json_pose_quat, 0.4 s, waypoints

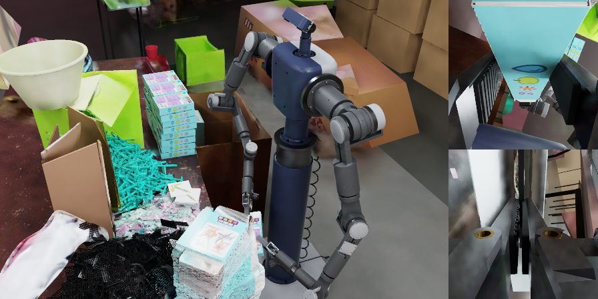R 258 90 -78, 37 86 -34, 35 21 91, 2. L 246 218 -102, 36 -93 8, 34 21 92, 35. Camera 869 1473 1329, -28 -78 -56, -94 34 0
{"right": {"position": [0.258, 0.090, -0.078], "rotation": [0.050, 0.260, 0.776, 0.572], "gripper": 0.002}, "left": {"position": [0.246, 0.218, -0.102], "rotation": [0.734, 0.630, 0.255, -0.010], "gripper": 0.035}}

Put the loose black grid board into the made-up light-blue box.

{"right": {"position": [0.258, 0.091, -0.079], "rotation": [0.055, 0.259, 0.775, 0.574], "gripper": 0.009}, "left": {"position": [0.247, 0.215, -0.099], "rotation": [0.736, 0.627, 0.255, -0.012], "gripper": 0.032}}
